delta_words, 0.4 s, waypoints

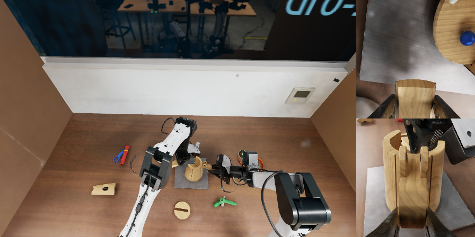R 165 800 383, -89 36 28, 30 0 95, 21. L 14 836 444, -11 97 -20, 30 -16 -94, 33. Camera 889, 1 75 66, 100 -1 0

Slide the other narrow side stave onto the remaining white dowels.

R close 5 L right 3 up 8 away 4 tipaway 1 tipright 1 close 33
